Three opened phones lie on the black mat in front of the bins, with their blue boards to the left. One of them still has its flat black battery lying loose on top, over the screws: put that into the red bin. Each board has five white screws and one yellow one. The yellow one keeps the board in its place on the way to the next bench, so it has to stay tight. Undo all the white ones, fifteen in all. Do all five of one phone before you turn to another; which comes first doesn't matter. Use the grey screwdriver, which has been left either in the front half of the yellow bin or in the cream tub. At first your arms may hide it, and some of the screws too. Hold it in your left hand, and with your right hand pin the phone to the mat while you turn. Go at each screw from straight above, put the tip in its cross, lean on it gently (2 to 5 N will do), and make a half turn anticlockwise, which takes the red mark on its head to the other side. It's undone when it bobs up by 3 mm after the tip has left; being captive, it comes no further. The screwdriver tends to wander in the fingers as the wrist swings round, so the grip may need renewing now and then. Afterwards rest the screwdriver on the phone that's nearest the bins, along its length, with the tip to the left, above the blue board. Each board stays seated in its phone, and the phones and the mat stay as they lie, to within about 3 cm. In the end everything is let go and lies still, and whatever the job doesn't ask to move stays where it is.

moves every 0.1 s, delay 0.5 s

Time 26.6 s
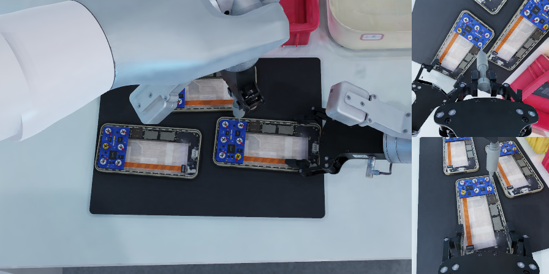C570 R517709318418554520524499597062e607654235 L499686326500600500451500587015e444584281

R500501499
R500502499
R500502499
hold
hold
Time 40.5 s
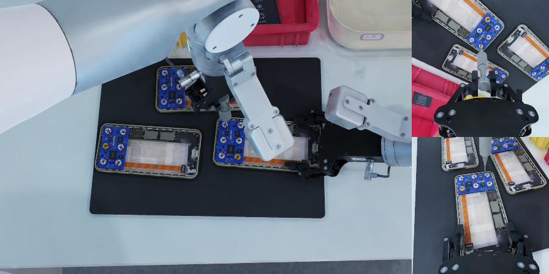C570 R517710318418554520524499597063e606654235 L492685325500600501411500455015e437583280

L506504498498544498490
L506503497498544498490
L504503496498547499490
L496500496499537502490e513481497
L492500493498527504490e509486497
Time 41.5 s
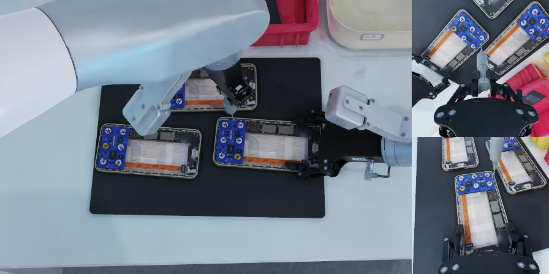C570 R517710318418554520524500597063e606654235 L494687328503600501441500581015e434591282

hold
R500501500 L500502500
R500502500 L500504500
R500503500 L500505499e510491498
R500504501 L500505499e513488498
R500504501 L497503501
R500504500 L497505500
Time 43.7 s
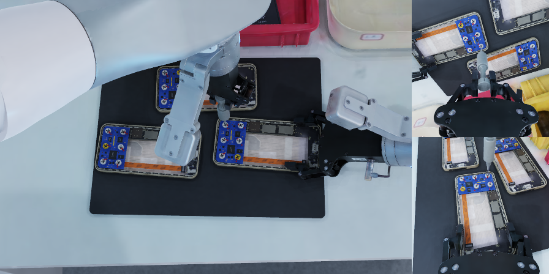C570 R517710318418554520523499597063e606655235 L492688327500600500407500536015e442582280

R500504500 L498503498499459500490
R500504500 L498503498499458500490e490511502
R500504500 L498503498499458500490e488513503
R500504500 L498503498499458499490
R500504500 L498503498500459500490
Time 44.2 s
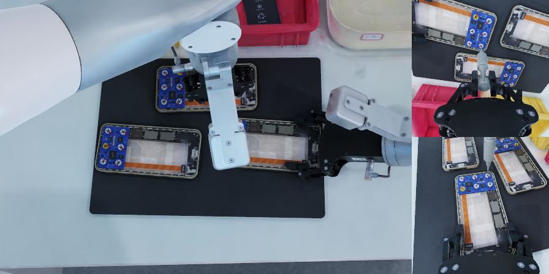C570 R517710318418554520523499597063e606655235 L492688327500600501403500477015e437584280

R500504500 L499503498500462500490
R500504500 L499503498500466500490
R500504500 L499503498500470500490
R500504500 L499503498500473500490
R500504500 L499503499499475500490
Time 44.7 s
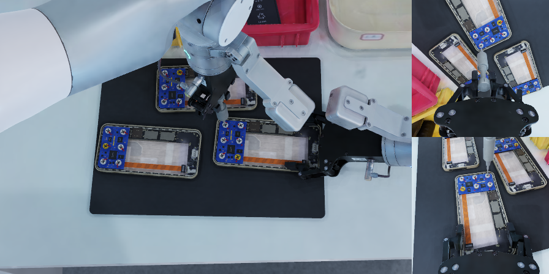C570 R517710318418554520523499597063e606655235 L491688326501600500450500414015e434588281

R500504500 L499503499499477500490
R500504500 L499503499500478500490
R500504500 L499503499500479500490
R500504500 L500503499499480499490e509484498
R500504500 L499503499500481501490
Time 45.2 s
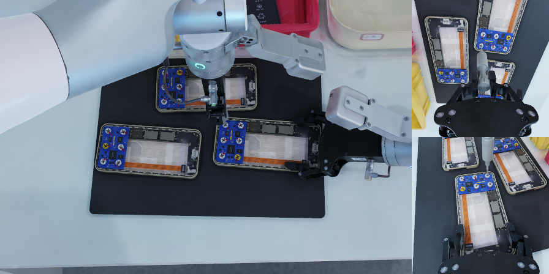C570 R517710318418554520523499597063e606655235 L491688326500600501507501400015e432592282

R500504500 L499503500500484501490
R500504500 L500503500500487501490
R500502500 L500494500500493501490e510483497
R500500500 L499486500e510477494
L498488501500521500490
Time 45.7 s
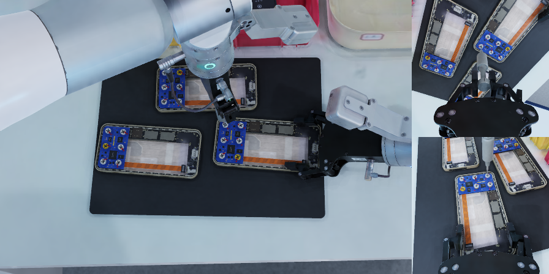C570 R517710318418554520523499597063e606654235 L491688325501600500546500411015e432593283

L499496502501542500490
L500500496499555500490e509482494
L495500492499562503490e508482494
L490500490499564505490e502488495
L491500490499558504490
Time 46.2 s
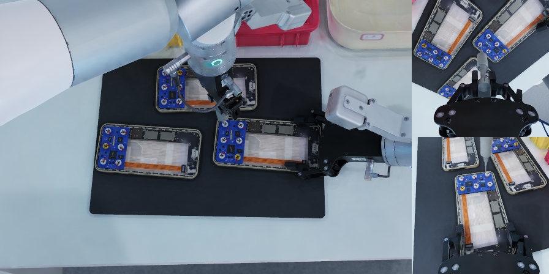C570 R517710318418554520524500597063e606654235 L491685325500600500556500417015e435587281

L496500493499549501490
L498500495500547500490e490504500
L498500495500547500490e488508502
L503501492499547499490
L502500493499547500490
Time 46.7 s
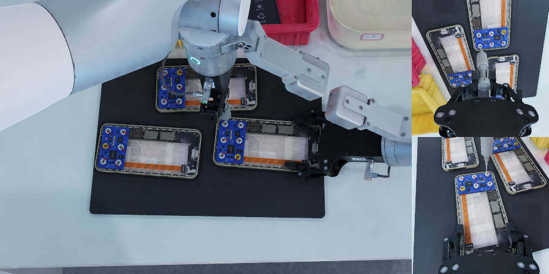C570 R517710318418554520524500597063e606654235 L492685324501600500459500409015e436582279

L502500495499547500490
L502500498500547500490e492512504
L502502498500547500490e489518505
L505504497498547498490
L504503497498547499490
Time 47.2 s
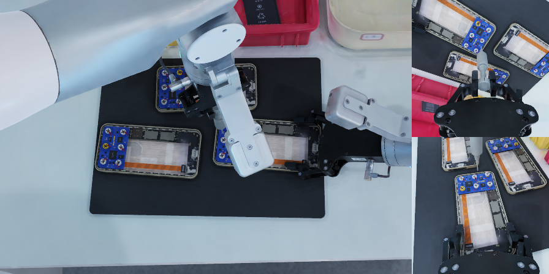C570 R517710318418554520524500597063e606654235 L491685322500600500405500469015e433583279

L504503497499547499490
L506503496498547498490
L498501496499536501490e507490499
L493500494498525503490e504493499
L493500494498514503490
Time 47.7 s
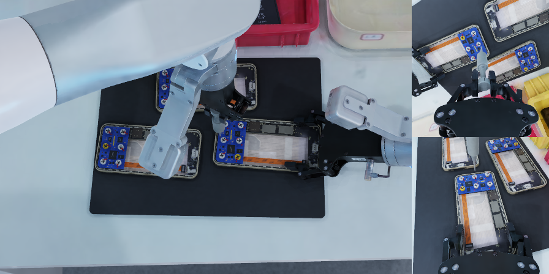C570 R517710318418554520524500597063e606654235 L491686321498600501418498557015e430588281

L497500497499504502490
hold
hold
hold
hold
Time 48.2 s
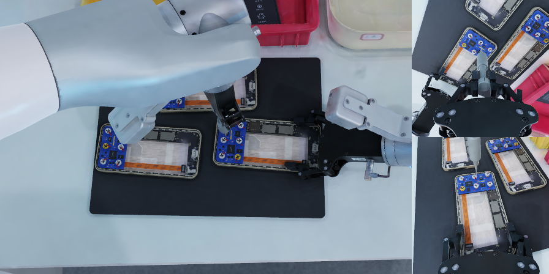C570 R517710318418554520524500597063e606654235 L492686320500600500454500589015e430590281

R500501500 L500502500
R500502500 L500504500
R500503500 L500505500
R500504500 L500505500e511485497
R500504501 L500505500e515481496
R500504500 L497504501
R500504500 L497504500500493500490
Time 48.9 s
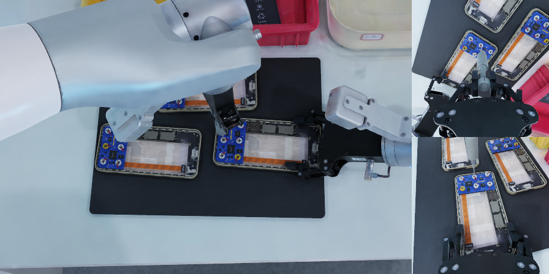C570 R517710318418554520524500597063e606654235 L492687320499600500455500589015e431589281

R500504500 L496503499500486500490
R500504500 L496503499500484500490e508490497
R500504500 L497503499500483501490e512487496
R500504500 L497503499500482502490
R500504500 L497503499500481501490
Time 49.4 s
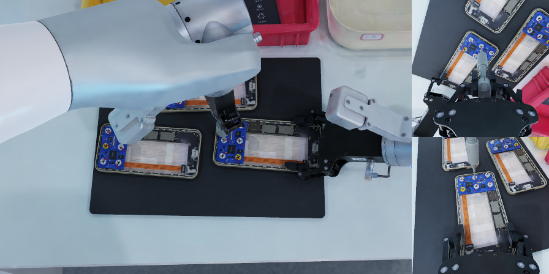C570 R517710318418554520523499597063e606655235 L492688320500600500453500588015e435585280

R500504500 L497503499500481501490
R500504500 L497503499500480501490e498502501
R500504500 L497503499500478501490e493506502
R500504500 L497503499499476500490
R500504500 L497503499499473501490
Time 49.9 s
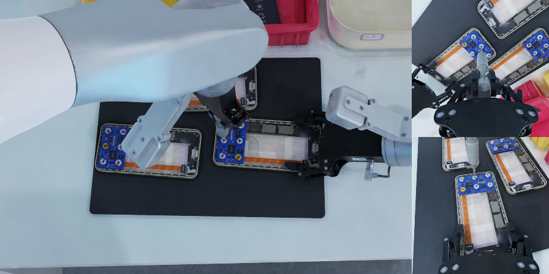C570 R517710318418554520523499597063e606655235 L492688320501600500424501566015e437581279

R500504500 L498503498500471501490e493506502
R500504500 L497503498500468501490e485512504
R500504500 L497503498499463500490
R500504500 L498503499499460500490
R500504500 L497503499500459500490e487513503
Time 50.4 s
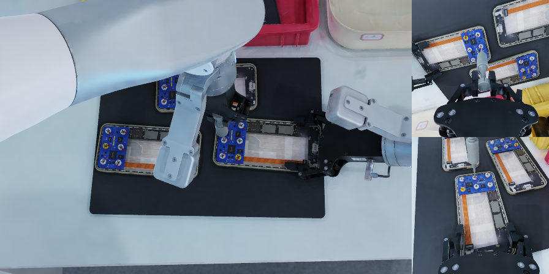C570 R517710318418554520523499597063e606655235 L491688320501600500405501531015e438579278

R500504500 L497503498500458500490e485516504
R500504500 L498503497499457499490
R500504500 L499503497499459500490
R500504500 L499503497499460500490
R500504500 L500503497499464500490
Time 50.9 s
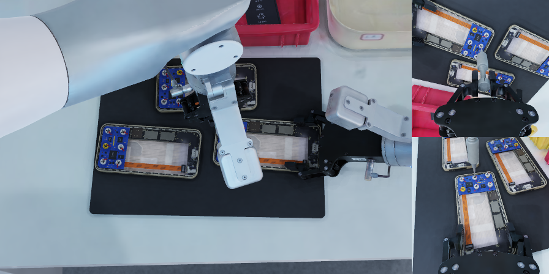C570 R517710318418554520523499597063e606655235 L491688321500600500407501464015e435581279

R500504500 L500503498499468500490
R500504500 L500503498500471500490e491517503
R500504500 L500503498500473499490e490518503
R500504500 L501503498500476499490
R500504500 L501503499500478500490
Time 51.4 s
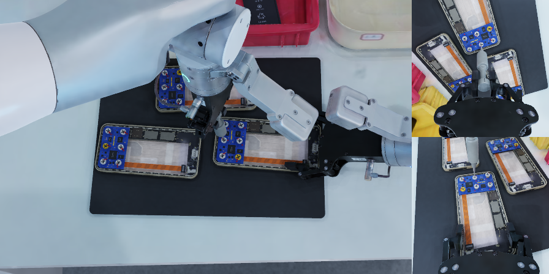C570 R517710318418554520523499597063e606655235 L490688320500600500460500408015e431586280

R500504500 L501503499500480500490
R500504500 L501503499500481499490
R500504500 L501503499500481499490e509484498
R500504500 L498503500500482501490e512481498
R500504500 L499503500500484501490
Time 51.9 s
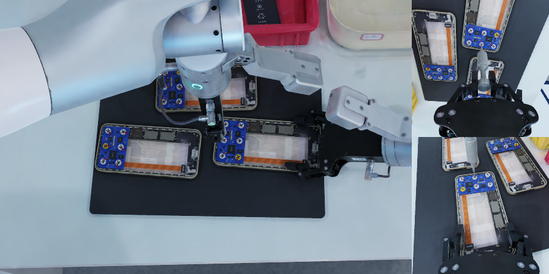C570 R517710318418554520523499597063e606655235 L490688319500600501512501401014e428592281

R500504500 L499503500500486501490
R500502500 L499494500499493501490e509484497
R500500500 L499486500e510476494
L498488501501521501490
L499496501501542500490
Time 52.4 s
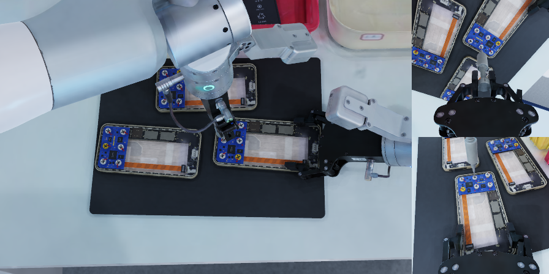C570 R517710318418554520523499597063e606654235 L491688319501600501546500411014e429591281

L500500494499555500490e511479493
L495500492499563503490e511477492
L489500489499564505490e505484494
L490500489499558504490
L495500491499549502490
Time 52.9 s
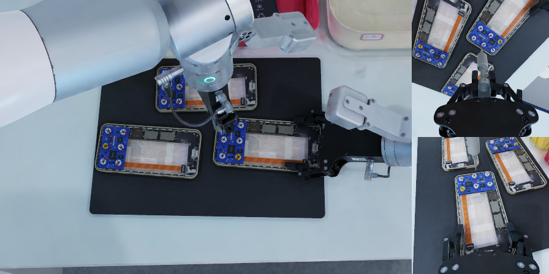C570 R517710318418554520524500597063e606654235 L491685320501600502542501409014e432585280

L498500494500548501490e492504500
L499501493500548501490e489509502
L502501492498547499490
L502501493499547500490
L501500495500547500490
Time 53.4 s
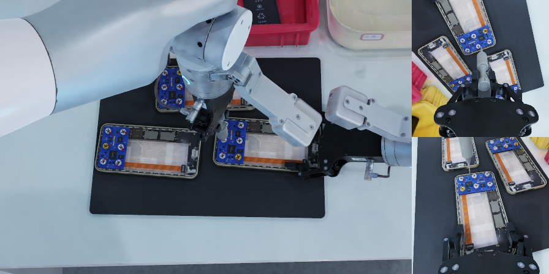C570 R517710318418554520524500597063e606654235 L491685318501600500445501417014e433579278

L501501495499547500490e491513504
L502502496499547500490e488520506
L504504496498547499490
L504503497499547499490
L504503497498546498490
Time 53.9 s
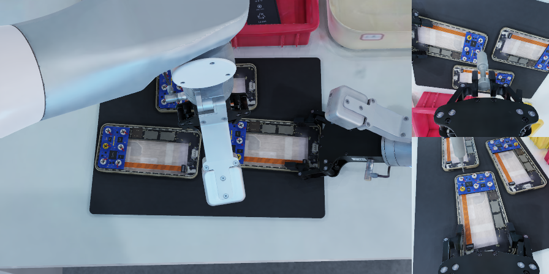C570 R517710318418554520524500597063e606654235 L490685315500600500400500494014e430581278

L505504495497547498490
L498501497499536501490e506492499
L494501495498525503490
L493500494498514503490
L498500496499504501490
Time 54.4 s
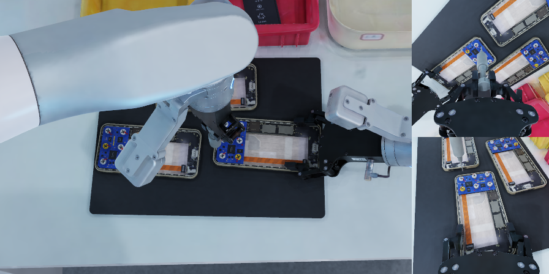C570 R517710318418554520524500597063e606654235 L491686315499600501432499573014e426590280

hold
hold
hold
R500502500 L500502500
R500503500 L501504499
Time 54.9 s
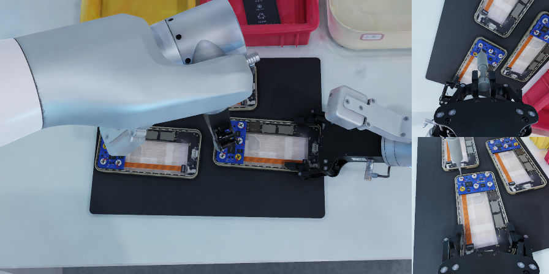C570 R517710318418554520524500597063e606654235 L491686314500600500462500592014e426590280

R500503501 L501505499e510489499
R500504501 L500505499e513484498
R500504500 L497503501
R500504500 L498505501
R500504500 L497504501500493501490e509490498
R500504500 L495503500500486501490e511485496
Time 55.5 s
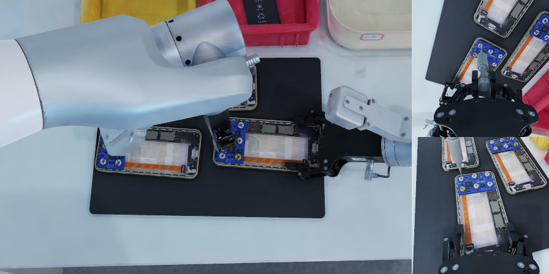C570 R517710318418554520523499597063e606654235 L492688313501600499462501593014e427589280

R500504500 L495500501501483502490
R500504500 L495500501501482502490
R500504500 L496501502501482501490
R500504500 L497501502501482501490
R500504500 L497500502500481501490
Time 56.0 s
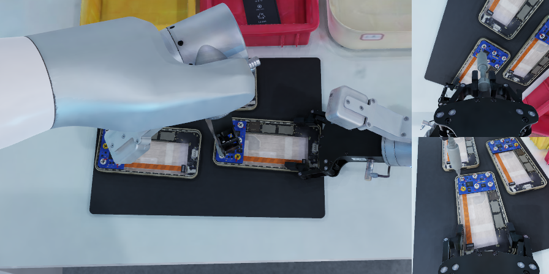C570 R517710318418554520523500597063e606655235 L492689313501600499456502590014e431584279

R500504500 L497500502500480501490e500500500
R500504500 L497500502501478501490e495504501
R500504500 L497501502501476501490
R500504500 L497501502500473501490
R500504500 L497500502500471501490e493505502
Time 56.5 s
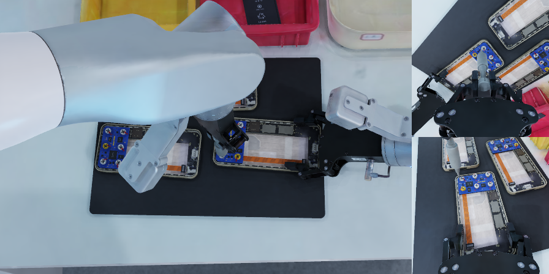C570 R517710318418554520523500597063e606655235 L491689313501600499427501569014e435578277

R500504500 L497500502501467501490e485512504
R500504500 L497501501500463500490
R500504500 L497501501500460500490
R500504500 L497501501500458501490e488512503
R500504500 L496500501500458501490e486515504
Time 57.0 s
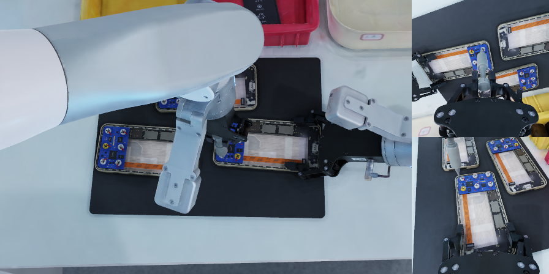C570 R517710318418554520523500597063e606655235 L491689313501600499404501528014e436577277

R500504500 L498501500500457500490
R500504500 L499501500500459500490
R500504500 L499501500500460500490
R500504500 L499501500500463500490
R500504500 L500500500500468500490e490516503
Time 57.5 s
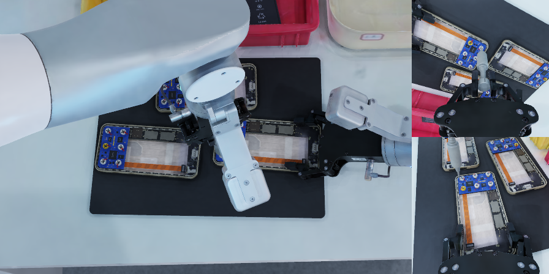C570 R517710318418554520523500597063e606655235 L490689314500600500410500456015e431581278

R500504500 L500500501500471499490e489518503
R500504500 L501501501500473499490
R500504500 L501501501501476500490
R500504500 L501501501501478499490
R500504500 L501500502501480499490
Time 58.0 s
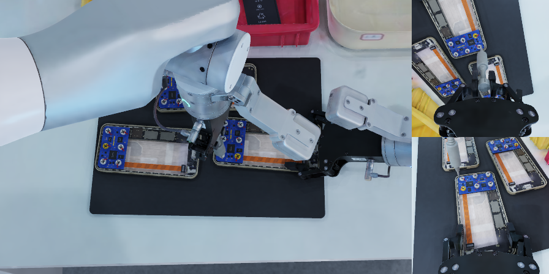C570 R517710318418554520523500597063e606655235 L489689313500600500465500406015e428586279

R500504500 L501500502500480499490e501501500
R500504500 L501501502500480499490e509483499
R500504500 L499500502501481501490
R500504500 L499500503501484502490
R500504500 L500500503500486501490e510487499
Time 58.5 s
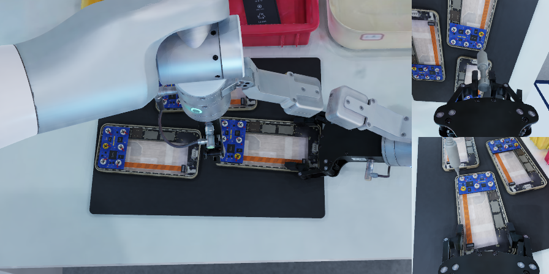C570 R517710318418554520523500597063e606655235 L489689312500600500511500401014e424594281

R500502500 L500492503501493500490e509480496
R500500500 L499483503
L499487501
L501496500e503494498
Le504496499
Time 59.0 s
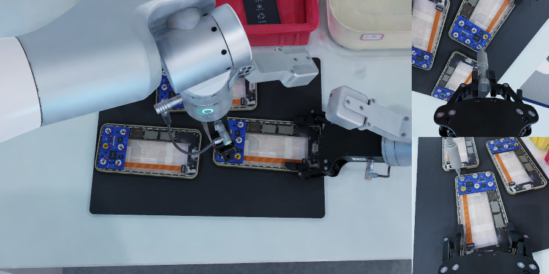C570 R517710318418554520523500597063e606655235 L490689312501600499544499410015e426591281

hold
hold
hold
hold
L500499500499520500490
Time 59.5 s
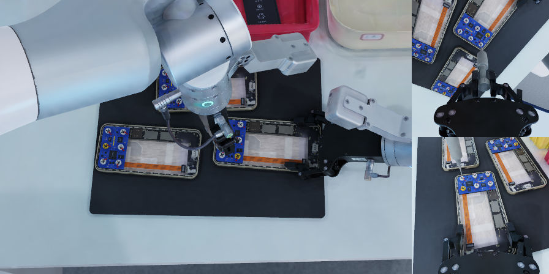C570 R517710318418554520524500597063e606654235 L490685313501600501547500412015e428585279

L499499501500540500490
L498500500499552501490e515477493
L493500499499560503490e517475492
L488499499500561505490e511482494
L488500500500555504490
L495500501500547502490
L498500502501545501490
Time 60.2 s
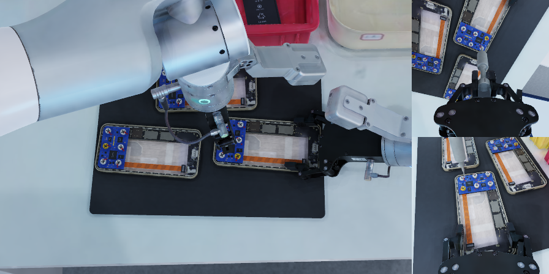C570 R517710318418554520524500597063e606654235 L492685314504600501522501402015e428584279

L499500502501546501490e492510503
L499500501500545501490e490514505
L503501499499545499490
L502500500499545500490
L502501500499545500490
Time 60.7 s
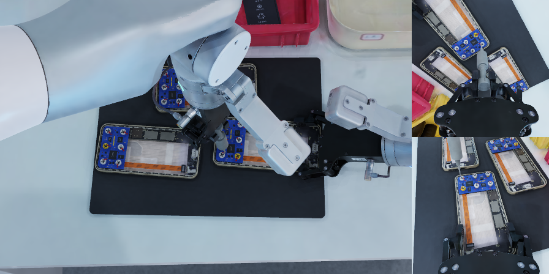C570 R517710318418554520524500597063e606654235 L491685315501600500423501437015e432578277

L503502500500546500490e492517506
L503503498500545500490e488524507
L505504496499545498490
L505503495498545499490
L505503495498545499490
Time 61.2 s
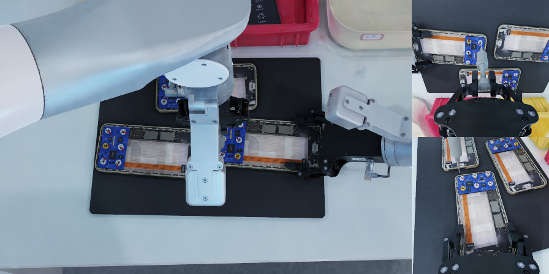C570 R517710318418554520524500597063e606654235 L490685315500600500401500511014e430582278

L500501497499531501490
L495501496499520503490e505494499
L495500496499509503490
L499500498
hold
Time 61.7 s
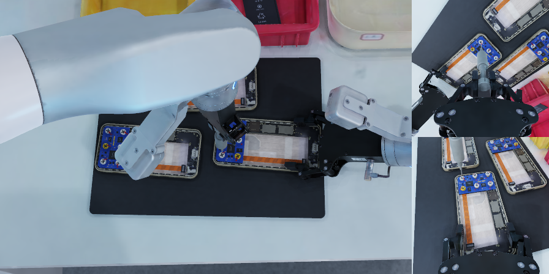C570 R517710318418554520524500597063e606654235 L493686315501600501438500579014e426591281

hold
hold
R500502500 L499502500
R500503500 L499504500
R500503500 L500506500
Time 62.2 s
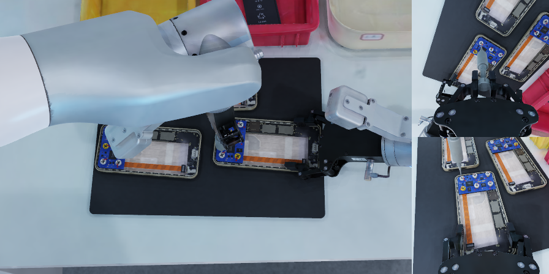C570 R517710318418554520524500597063e606654235 L492686314500600500457500590014e428588280

R500504501 L500506500e512485497
R500504501 L500505500e515480496
R500504500 L497504501
R500504500 L497503501500493500490
R500504500 L496503500500487500490e507488496
R500504500 L495503500500484500490e511485496
R500504500 L495503500500483501490
R500504500 L496503500500482502490
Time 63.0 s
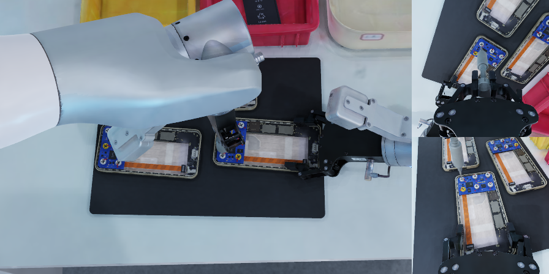C570 R517710318418554520523500597063e606655235 L492688314500600500457500590015e432584280

R500504500 L496503500500481502490
R500504500 L496503500500480501490e499500500
R500504500 L495503500500479501490e493505502
R500504500 L496503499500477501490
R500504500 L496503499500476501490
